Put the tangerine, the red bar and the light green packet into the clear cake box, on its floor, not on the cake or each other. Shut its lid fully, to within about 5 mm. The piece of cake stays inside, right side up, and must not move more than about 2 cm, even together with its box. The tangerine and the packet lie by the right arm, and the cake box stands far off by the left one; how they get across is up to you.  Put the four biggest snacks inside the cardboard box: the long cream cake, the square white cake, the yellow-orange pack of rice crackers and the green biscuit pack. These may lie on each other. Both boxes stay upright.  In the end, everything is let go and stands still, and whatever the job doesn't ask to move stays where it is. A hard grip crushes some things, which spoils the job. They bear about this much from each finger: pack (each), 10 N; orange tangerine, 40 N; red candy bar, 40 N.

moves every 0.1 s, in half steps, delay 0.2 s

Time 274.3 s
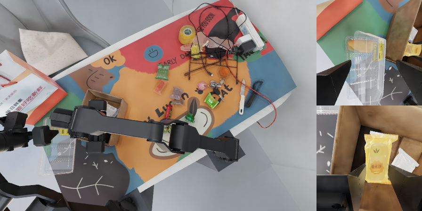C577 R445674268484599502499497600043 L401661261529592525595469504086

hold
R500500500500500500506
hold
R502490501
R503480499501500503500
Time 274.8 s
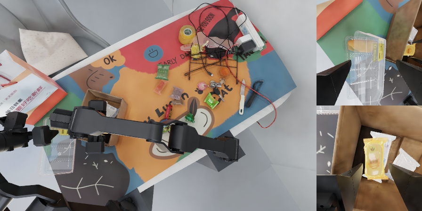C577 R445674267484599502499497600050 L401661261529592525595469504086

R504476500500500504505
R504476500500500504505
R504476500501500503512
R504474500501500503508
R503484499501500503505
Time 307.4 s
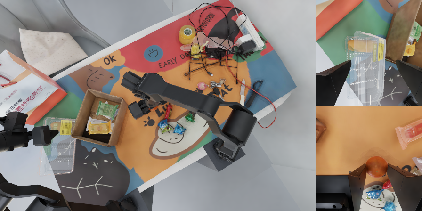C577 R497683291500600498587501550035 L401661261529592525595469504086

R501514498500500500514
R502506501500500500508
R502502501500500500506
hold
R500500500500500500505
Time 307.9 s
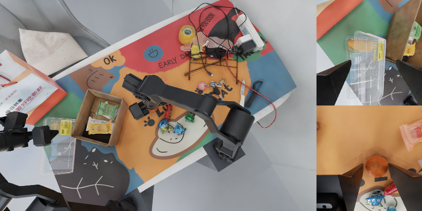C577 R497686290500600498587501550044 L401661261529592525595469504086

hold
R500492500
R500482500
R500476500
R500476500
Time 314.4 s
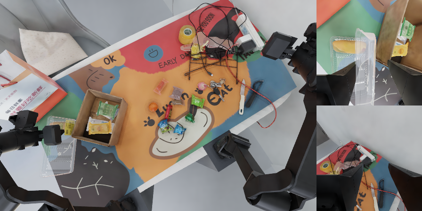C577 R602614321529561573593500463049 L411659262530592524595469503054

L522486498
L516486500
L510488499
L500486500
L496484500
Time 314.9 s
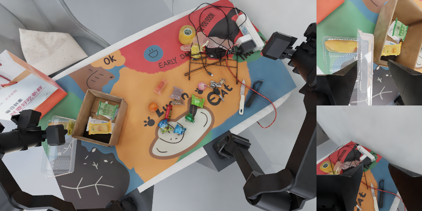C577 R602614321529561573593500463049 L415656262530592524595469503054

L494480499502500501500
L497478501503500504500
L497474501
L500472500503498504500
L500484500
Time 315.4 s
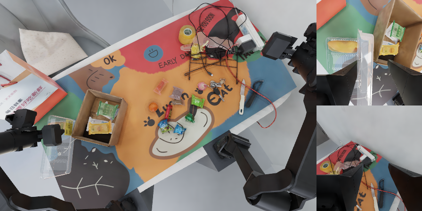C577 R602614321529561573593500463049 L413651262528593526596471503054

L503496499
hold
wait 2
L515498518502510505500
L555492557506528515500
L590488585508544523500
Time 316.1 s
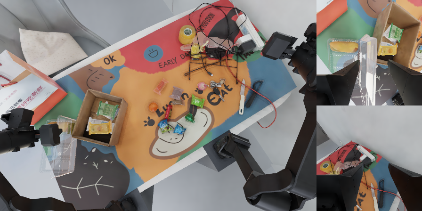C577 R602614321529561573593500463049 L414649263527593526596472502054

L581488571507538520500
L540494532502518508500
L506498506
hold
hold
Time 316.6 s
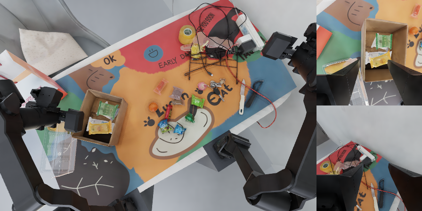C577 R602614321529561573593500463049 L428647275522595524596483478054

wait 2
L504502505502502501500
L520504518501512503500
L539512536501524507500
L562518553500536512500
L584524566501546514500
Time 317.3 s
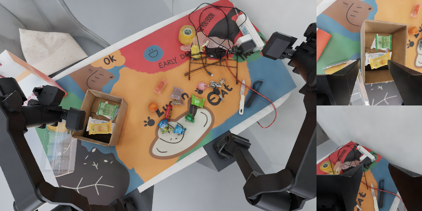C577 R602614321529561573593500463049 L432648279522595523594485471054

L606528573503554515500
L628532574505560516500
L650534571506566517500
L670538561506570517500
L681540549508572518500
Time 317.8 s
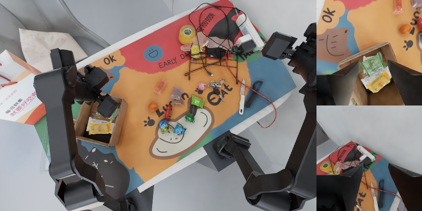C577 R602614321529561573593500463049 L460656297518597515570498429054

L692542535508572518500
L695540516509570517500
L694540497510568515500
L683538481513564514500
L666534470511558513500
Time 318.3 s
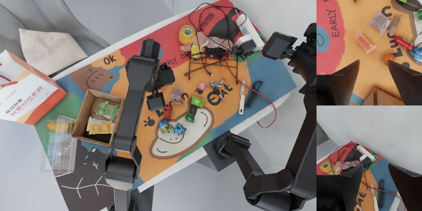C577 R602614321529561573593500463049 L508666304513598512514510402054

L645530463510550510500
L617524463509540508500
L585520468506530506500
L549512482503516504500
L517504494502506501500
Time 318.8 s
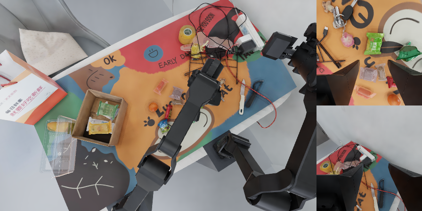C577 R602614321529561573593500463049 L542674296511598514472517406054

hold
hold
hold
hold
L501508503
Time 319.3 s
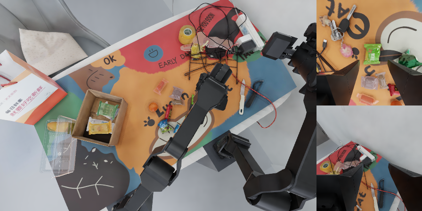C577 R602614321529561573593500463049 L544675295511598515469518407054

L503516504498500499500
L502522505
L503524504499500497500
L503524504499502497496
L505524503
L504522505
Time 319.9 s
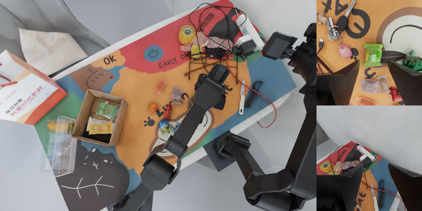C577 R602614321529561573593500463049 L545680296512598515470518406053

L503522504
L503524504
L503524502
L502514501
L500508500
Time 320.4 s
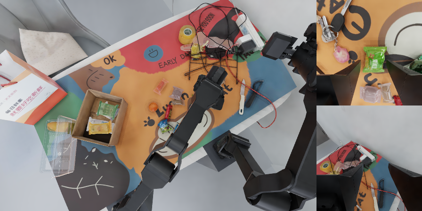C577 R602614321529561573593500463049 L545685297513598514469518406049

L502502501500500500495
L502500501500500500495
L500502500500500500495
L501502498500500500495
L500502500500500500495
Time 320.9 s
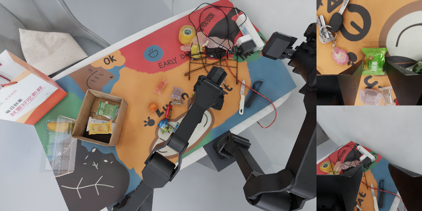C577 R602614321529561573593500463049 L545686297512598514469517406043

L500500500500500500496
L499498502500500500495
L500500500500500500495
hold
hold
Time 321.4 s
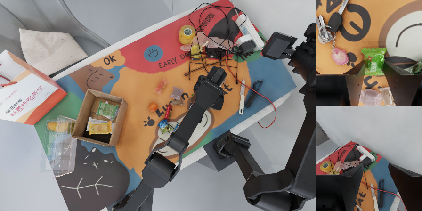C577 R602614321529561573593500463049 L546685297513598514469517407031

L500500500500500500495
L500500500500500500495
L499492497500500500495
L499482497500500500508
L497476496
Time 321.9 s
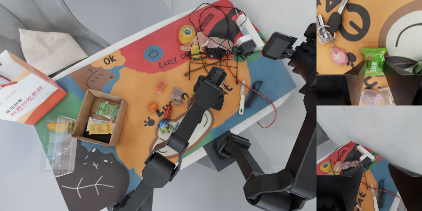C577 R602614321529561573593500463049 L545686297512598514469517406030

L495476497
L497476496
L497478496
L497476496
L497476496
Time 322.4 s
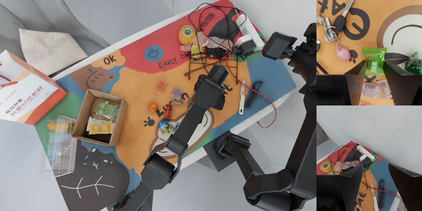C577 R602614321529561573593500463049 L545680296512598514469517406030

L496478495
L497478496
L499486497
L500494500
hold
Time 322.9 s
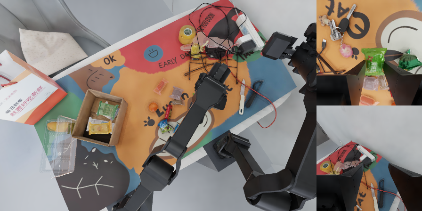C577 R602614321529561573593500463049 L544675295512598514469517406030

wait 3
L492496502500494500500
L468488512499482497500
L433474524498464495500
L398458534499446493500
L370448535499432490500
L352444527500422488500
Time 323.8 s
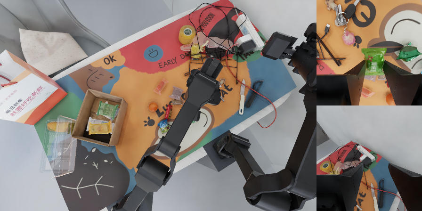C577 R602614321529561573593500463049 L532670300512598517491518402030

L336440518501414487500
L326440503500408484500
L325440489502406485500
L334446473502408485500
L345452461504410484500
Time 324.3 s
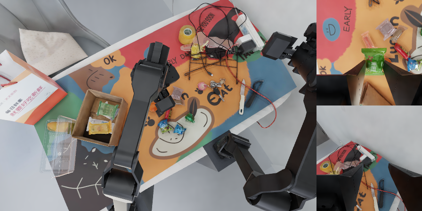C577 R602614321529561573593500463049 L491655302506597525564515424030

L362460452504416484500
L383466450503426486500
L409472453504440489500
L434478463505456491500
L463488477503474495500
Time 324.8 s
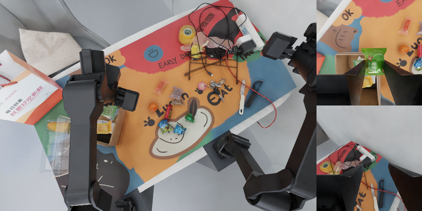C577 R602614321529561573593500463049 L459644291497596530598508483030

L487496490501490498500
hold
hold
hold
hold
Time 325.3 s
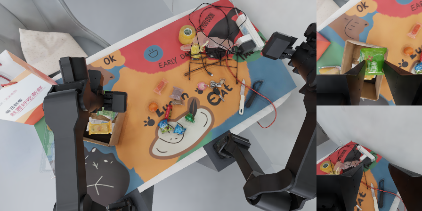C577 R602614321529561573593500463049 L455643288496595530600506495030

L485502498501492498500
L448504491501470494500
L397506479501442489500
L357508461503418486500
L338510441507402483500
L333512422508396482500
L342510409510398483500
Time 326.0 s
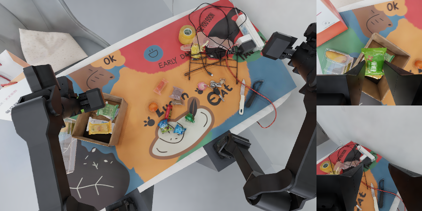C577 R602614321529561573593500463049 L428645280488595528588498547030

L367508406510408487500
L401508419508426491500
L442504449506456494500
L478500478504482497500
L495500497
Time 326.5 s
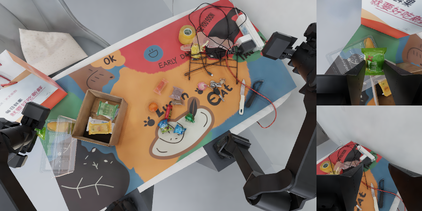C577 R602614321529561573593500463049 L399647260478595522534487593030

hold
hold
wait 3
L484566471488480484500
L472684406468444455500
L482714382462434446500
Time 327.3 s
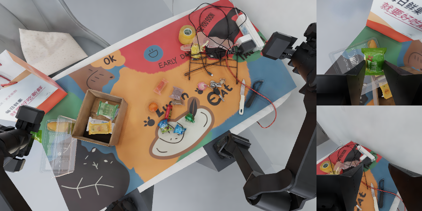C577 R602614321529561573593500463049 L398649258479596520530487594030

L499620428478462469500
L502524485497492494500
L498494503
hold
hold
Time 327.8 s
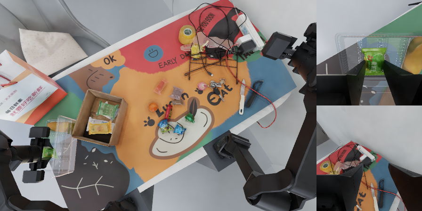C577 R602614321529561573593500463049 L396677243500600500499500600030

hold
L499510502
L499520502
L499526502
L500526500
L500524500
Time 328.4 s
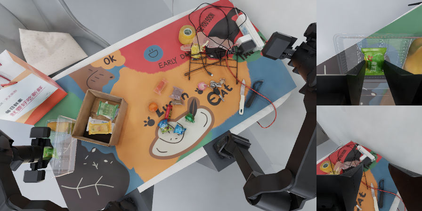C577 R602614321529561573593500463049 L396679243500600500499500600030

L499522502
L502518501
L502508501498500499514
L501502498498500499508
L500500500500500500506
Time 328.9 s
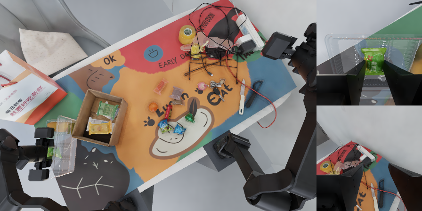C577 R602614321529561573593500463049 L396684243500600500499500600036

hold
L500502500500500500505
hold
L500490500
L500480500
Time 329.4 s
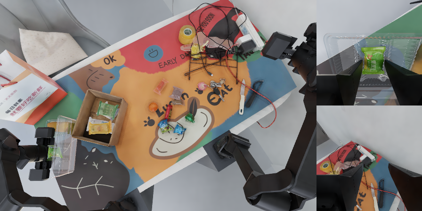C577 R602614321529561573593500463049 L396684243500600500499500600041

L500478500
L500478500
L501480498500500500507
L500478500500500500507
L502478501500500500510
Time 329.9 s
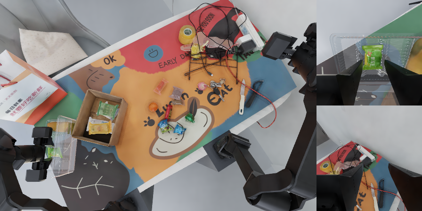C577 R602614321529561573593500463049 L396679243500600500499500600044

L500476500500500500506
L500486500500500500504
hold
hold
hold
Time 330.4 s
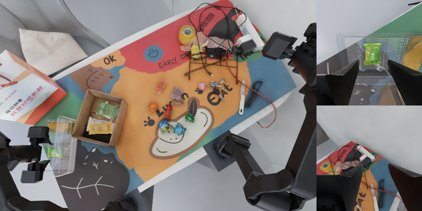C577 R602614321529561573593500463049 L396675243500600500499500600054

L507476516503504504500
L531416554511516513500
L570344588522528522500
L606308592527534525500
L616322563527532522500
L589380530520522514500
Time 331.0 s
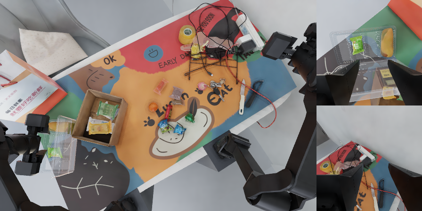C577 R602614321529561573593500463049 L408649257488599513516489598054

L538450510509510505500
L506492501
hold
hold
hold
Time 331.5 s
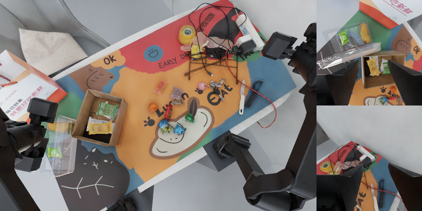C577 R602614321529561573593500463049 L418634262484596522527482595054

L507504508500502500500
L528514532497510498500
L559528558493522496500
L592540582490534494500
L623552592488542493500
L649560593485546494500
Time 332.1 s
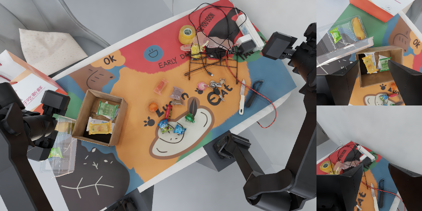C577 R602614321529561573593500463049 L429639272490597520540485591054

L674566582482550495500
L687570564483550497500
L686572541482548499500
L676566521484544500500
L651556505487538502500
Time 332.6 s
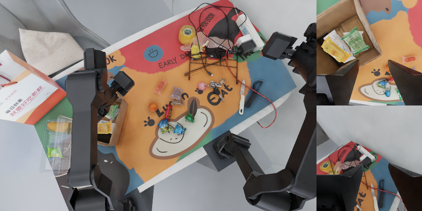C577 R602614321529561573593500463049 L472656291500600508574495567054

L614544493490528501500
L568526493495516502500
L527510497497506501500
L504502500
hold
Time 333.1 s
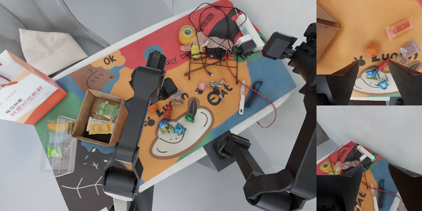C577 R602614321529561573593500463049 L497665290500600500586500550054

hold
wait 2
L500510500
L499520502
L499526502
L501526503
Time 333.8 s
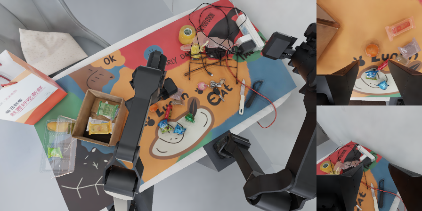C577 R602614321529561573593500463049 L497667290500600499586500551054

L503526502
L501524503
L501524503
L502524501
L502526501
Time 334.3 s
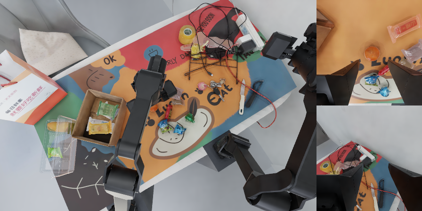C577 R602614321529561573593500463049 L497673291500600500586500550054

L501526503
L501524503
L501524503
L500526500
L500526500
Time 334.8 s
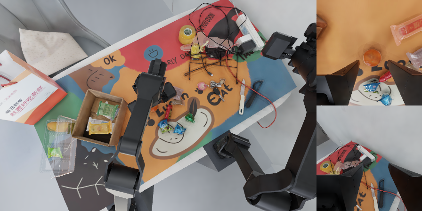C577 R602614321529561573593500463049 L497679291500600500586500550054

L500526500
L501526503
L502514501500500500495
L500504500500500500495
L500500500500500500495
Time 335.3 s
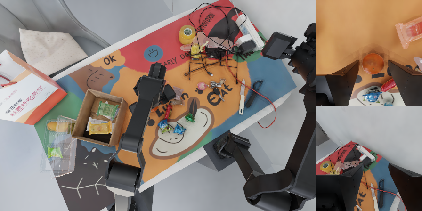C577 R602614321529561573593500463049 L497685291500600500586500550051

L499500502500500500495
L500500500500500500495
L500498500502500501496
L500500500500500500495
L500500500500500500495
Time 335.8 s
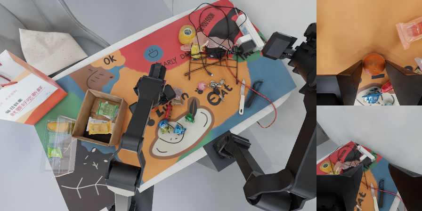C577 R602614321529561573593500463049 L497685291500600500586501550041

hold
hold
L500500500500500500495
L500500500500500500495
L500492500500500500495
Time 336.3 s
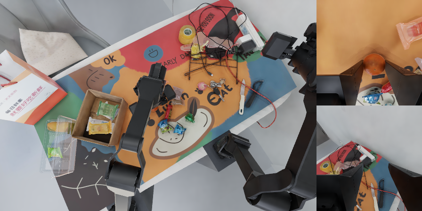C577 R602614321529561573593500463049 L497685291499600500586501550036

L501482498500500500495
L500476500500500500495
L501474503501500498508
L500476500
L500478500
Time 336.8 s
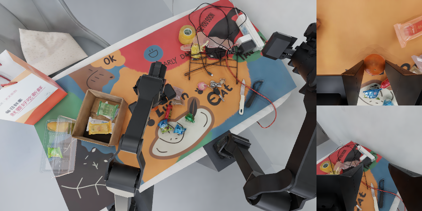C577 R602614321529561573593500463049 L497681291499600500586501550034

L498476499
L500476500
L500476500
L500476500
L500486500
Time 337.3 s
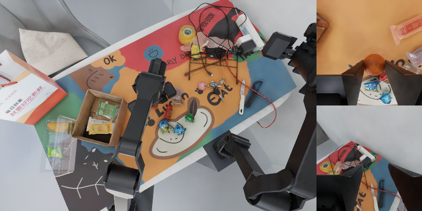C577 R602614321529561573593500463049 L497676291500600500586501550035

L500496500
hold
hold
L468460505507490499500
L407390507518470496500
L389370502521464496500
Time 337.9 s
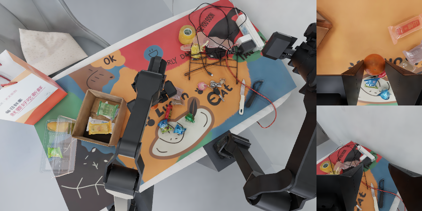C577 R602614321529561573593500463049 L495673291500600501586499552035

L437426497511480497500
L489484496
L504504500
hold
hold
